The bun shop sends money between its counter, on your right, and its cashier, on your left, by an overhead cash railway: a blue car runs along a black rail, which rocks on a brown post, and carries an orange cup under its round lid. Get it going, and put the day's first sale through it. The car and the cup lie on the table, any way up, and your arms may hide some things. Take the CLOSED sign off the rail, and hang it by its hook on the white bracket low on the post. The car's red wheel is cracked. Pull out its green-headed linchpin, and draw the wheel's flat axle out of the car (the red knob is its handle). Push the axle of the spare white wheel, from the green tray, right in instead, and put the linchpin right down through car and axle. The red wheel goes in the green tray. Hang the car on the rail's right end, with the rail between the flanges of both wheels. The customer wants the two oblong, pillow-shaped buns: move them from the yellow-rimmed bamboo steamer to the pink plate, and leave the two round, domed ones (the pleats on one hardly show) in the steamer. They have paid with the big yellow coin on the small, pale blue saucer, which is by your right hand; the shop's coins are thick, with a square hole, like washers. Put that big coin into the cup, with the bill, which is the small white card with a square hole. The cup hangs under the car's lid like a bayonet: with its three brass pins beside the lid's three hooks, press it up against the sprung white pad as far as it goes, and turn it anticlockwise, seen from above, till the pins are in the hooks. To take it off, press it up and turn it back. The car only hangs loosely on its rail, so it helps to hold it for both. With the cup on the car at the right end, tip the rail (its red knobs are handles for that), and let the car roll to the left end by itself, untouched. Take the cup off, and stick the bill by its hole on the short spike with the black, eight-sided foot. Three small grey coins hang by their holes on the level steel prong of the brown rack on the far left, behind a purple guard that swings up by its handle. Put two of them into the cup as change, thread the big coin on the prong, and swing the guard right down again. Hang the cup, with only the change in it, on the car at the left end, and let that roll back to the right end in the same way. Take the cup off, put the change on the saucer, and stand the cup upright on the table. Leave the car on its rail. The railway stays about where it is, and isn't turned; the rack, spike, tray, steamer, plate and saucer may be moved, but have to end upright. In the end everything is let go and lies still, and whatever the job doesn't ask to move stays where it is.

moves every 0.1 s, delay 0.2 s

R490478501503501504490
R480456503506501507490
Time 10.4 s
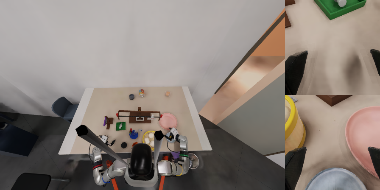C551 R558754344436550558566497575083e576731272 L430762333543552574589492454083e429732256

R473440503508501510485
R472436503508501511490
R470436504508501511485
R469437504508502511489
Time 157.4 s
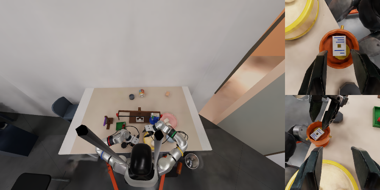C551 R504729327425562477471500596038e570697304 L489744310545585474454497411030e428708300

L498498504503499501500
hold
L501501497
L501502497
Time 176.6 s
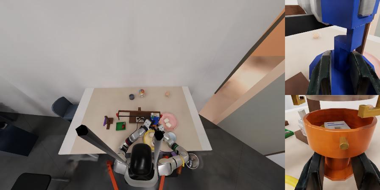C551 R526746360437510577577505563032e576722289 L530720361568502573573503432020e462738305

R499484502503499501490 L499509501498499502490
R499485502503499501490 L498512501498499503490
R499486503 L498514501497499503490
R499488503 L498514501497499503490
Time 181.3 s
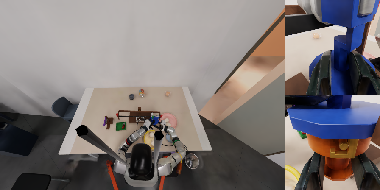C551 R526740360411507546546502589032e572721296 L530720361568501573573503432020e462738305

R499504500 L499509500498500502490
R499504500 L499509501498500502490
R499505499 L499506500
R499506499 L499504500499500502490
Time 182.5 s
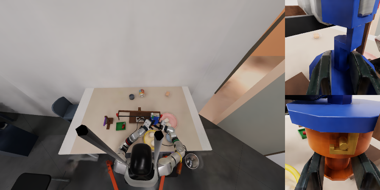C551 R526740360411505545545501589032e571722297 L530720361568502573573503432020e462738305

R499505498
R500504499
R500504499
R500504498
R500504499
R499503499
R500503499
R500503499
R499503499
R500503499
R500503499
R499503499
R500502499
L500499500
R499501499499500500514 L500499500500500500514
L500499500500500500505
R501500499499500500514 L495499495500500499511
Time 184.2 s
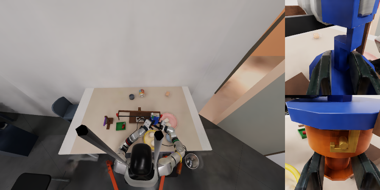C551 R526741360411505546546502589032e571722297 L530720361568502573573503432021e462738305

R505494501502500500505 L489497492501499499506
R518494494 L480495484
R531494489 L473494480
R539492486 L470493476499499500500
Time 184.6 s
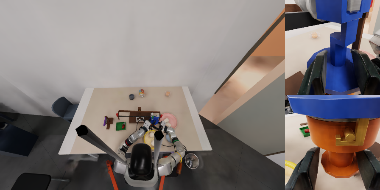C551 R527743358410508544544504590047e572722295 L528720358569502572572504431032e459739303

R526490491503501501500 L480493482
R515490498503502501500 L476487491499499500496
R504492501503501501500 L470482497499498501500
R503493502503501501500 L462479500498497502500
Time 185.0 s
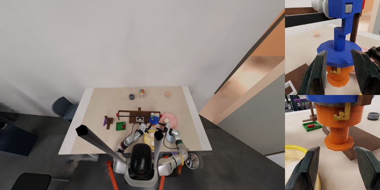C551 R536742354411508544545504589047e575721292 L520718352570502572572503430031e452739301

R503494503503501501500 L463477499497498502494
R504494503 L463476499497498502495
R504494503 L462477499497498502500
R502495502 L462478499497498502495
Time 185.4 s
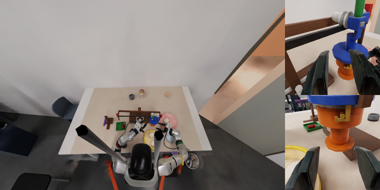C551 R536742354411507544544504590047e575721292 L508710351568506573573504432024e446735302

R501497501 L461477500497498501495
R501498501 L461477500497497501500
L461479501496498501494
L461478501497498501495
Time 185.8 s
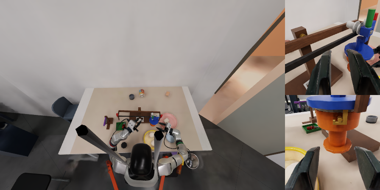C551 R537741354411506545545502589047e575721292 L495702351567510574574505433020e438727302

L460478503497498501500
L460481505496498500494
L457484508496498500494
L456485511496498500500
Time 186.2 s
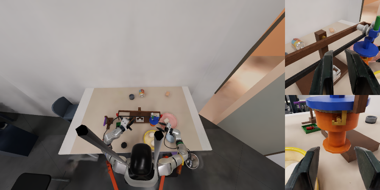C551 R537741354411506545545502589047e575721292 L484695351567514573573506432014e431719299

L454488515496497501500
L454493518495497502500
L457494518497498501500
L468497514498498500500
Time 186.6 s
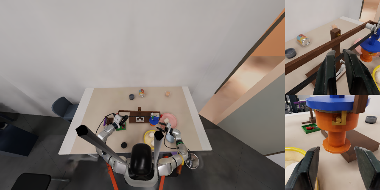C551 R537741354411506545545502589047e575721292 L471691354567519572572503431011e426712296

L472497512498498500495
L475499510498498501495
L474498511498497501500
L478498509
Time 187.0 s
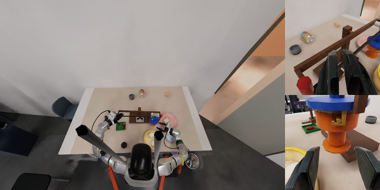C551 R537741354411506545545502589047e575721292 L462691358568522570572501431003e424708294

L481497508
L483497506500498501500
L485496505
L484497505500497501500
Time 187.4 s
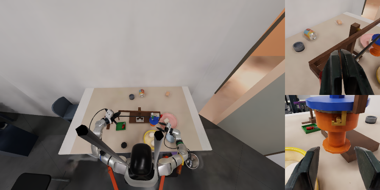C551 R537740354411506545545502589047e575721292 L457691361568523570572500430002e424705293

L485498505500497501500
L485496504500497501500
L488497503
L490497502
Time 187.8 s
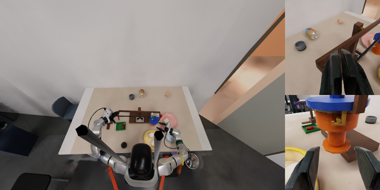C551 R537740354411506545545502589047e575721292 L455691362568524569572500430002e424704293

L493497501
L493496501
L493496501
L493496501
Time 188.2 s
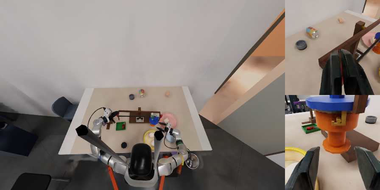C551 R537740354411506545545502589047e575721292 L454691363568525569572499430002e424703294

L495497500
L497497500
L498498500
hold
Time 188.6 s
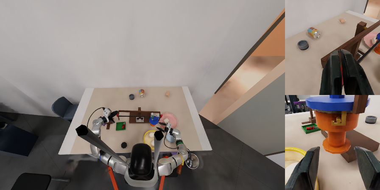C551 R537740354411506545545502589047e575721292 L453690363566524571573500432002e424703293

hold
hold
hold
L500507498
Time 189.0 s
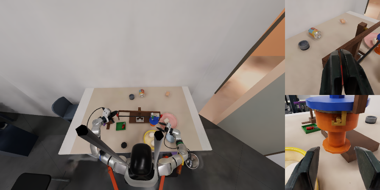C551 R537740354411506545545502589047e575721292 L452690363566524571573500432002e423703293

L500514496
L500515496
L502510497
L502506498
L501509499
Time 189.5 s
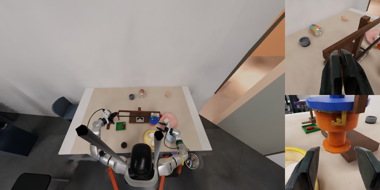C551 R537740354411506545545502589047e575721292 L451694362565524572574502433002e423706291

L501513499
L500515499
L501516499
L501515499
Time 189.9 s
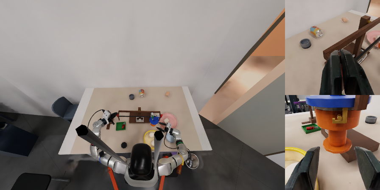C551 R537740354411506545545502589047e575721292 L451696362565523572574502433002e422708290

L501515499
L502513499
L502511499
L502508499
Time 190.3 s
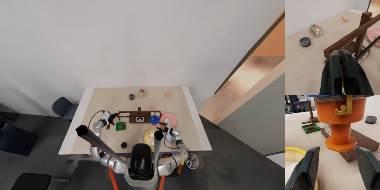C551 R537740354411506545545502589047e575721292 L450699362565523572574502433002e422709289

L502507499497501500500
L502507499497501499500
L502508499497501499500
L502506499
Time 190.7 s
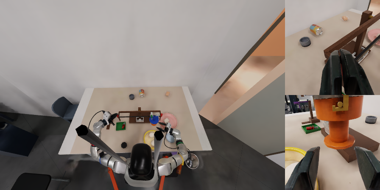C551 R537740354411506545545502589047e575721292 L451699362565523572574502433002e422710289

L501504499
L501502499
hold
hold
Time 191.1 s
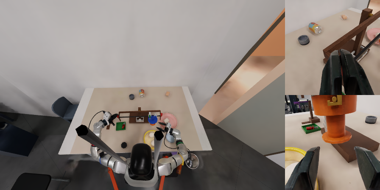C551 R537740354411506545545502589047e575721292 L451701362566524572574500432002e422710289

hold
hold
hold
hold
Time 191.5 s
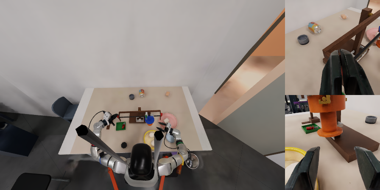C551 R537740354411506545545502589047e575721292 L451701362566524571574500432002e422710289

hold
hold
hold
hold
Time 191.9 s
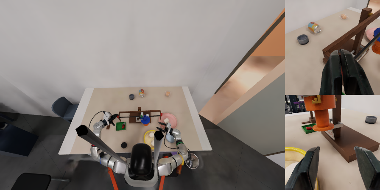C551 R537740354411506545545502589047e575721292 L451701362566524571574500432002e422710289

hold
hold
hold
hold
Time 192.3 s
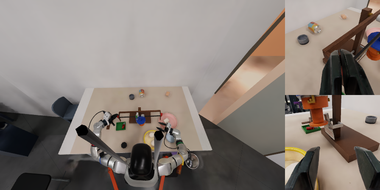C551 R537740354411506545545502589047e575721292 L451701362566524571574500432002e422710289

hold
hold
hold
hold
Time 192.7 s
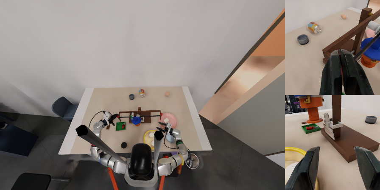C551 R537740354411506545545502589047e575721292 L451701362566524571574500432002e422710289

hold
hold
hold
hold
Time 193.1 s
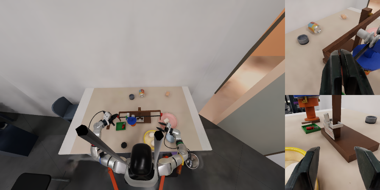C551 R537740354411506545545502589047e575721292 L451701362566524571574500432002e422710289

hold
hold
hold
hold
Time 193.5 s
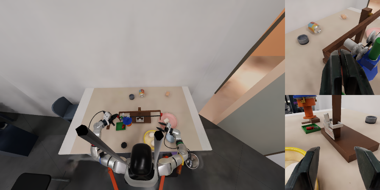C551 R537740354411506545545502589047e575721292 L451701362566524571574500432002e422710289

hold
hold
hold
hold
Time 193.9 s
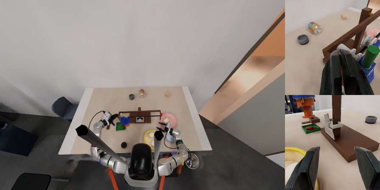C551 R537740354411506545545502589047e575720292 L451701362566524571574500432002e422710288

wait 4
R485499500500501499500 L495495489501500501505
R470499499 L490490478502500501505
R459500497500500497500 L486484472503500501500
R455502496 L494490473507501499510
R456502496499500497500 L502496475512501498509
R457502497 L507503476513502497505
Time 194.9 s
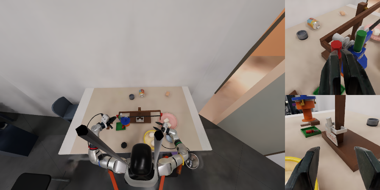C551 R526739355412506547547501588047e575720292 L447702354566526571573500432008e421713282

R455502496499499497500 L509506490514501496510
R456502497 L511515503512500493510
R457503496500500497500 L513523511509500491505
R457503495 L515530513507501490509
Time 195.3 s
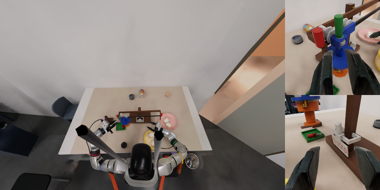C551 R511739355413508548548500588047e573720295 L451707348570511571571500430021e423724277

R456502496500500497500 L515531513507501490509
R457501496500500496500 L514532513507501490506
R458502496500501496500 L509517509505501495500
R459502496500501497500e478510513 L505505505504500499500
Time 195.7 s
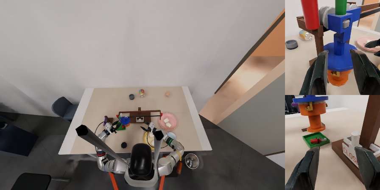C551 R496738355413510549549500587047e567722300 L456719352571496571570494429030e430735277

R460501496500500497500 L502497502
R473499498 L501496501
R479498500502500498500 L501496501
R480499500 L501496501
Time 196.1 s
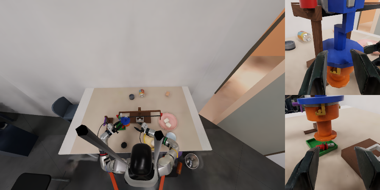C551 R484739355414513550550499587047e561724305 L457721353571494570570494429030e433738277

R478499498502500498500 L501497501
R483500498 L501497500
R485500497 L501498500
R487499498
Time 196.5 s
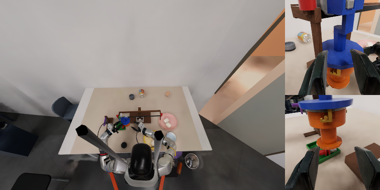C551 R478739355415513551551498586047e556725307 L457721353571493570570495429030e433738277

R488499498
R488499497
R488498497
R489498498
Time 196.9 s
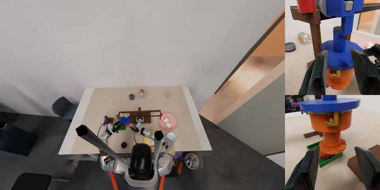C551 R474739355415514551551498586047e554725308 L457721353571493570570495429030e433738277

R492498497
R495499497
R496499497
R496498497
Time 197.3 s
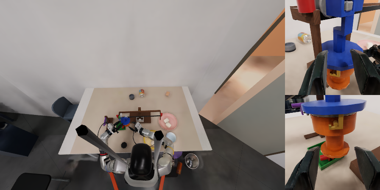C551 R473739355415514551552498586047e552725309 L457721353571493570570495429030e433738277

R496498497
R496498497
R497498497
R498498498
R498499499
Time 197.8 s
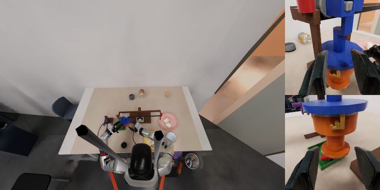C551 R472739355415514551551497586047e552725309 L457721353571493570570495429030e433738277

R499499500
hold
hold
hold
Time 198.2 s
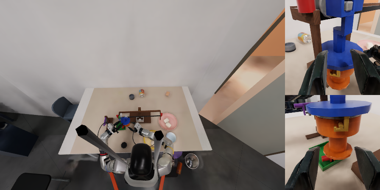C551 R471739354415514550550497586047e551725309 L457721353571493570570495429030e433738278

R493502505500500499500 L506500506
R488503508500499498500 L510500511500499499500
R486504510 L512501513499498498500
R489505510499499498500 L511505512498497498500
R494504507 L507504507
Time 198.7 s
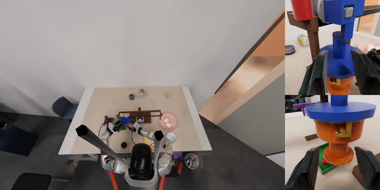C551 R468739357414515550550496587047e548725310 L460720356570491571571495429030e433738279

R495503505 L505503507
R495503504 L505502507
R493502505500500499500 L505502508
R493501505 L504503509
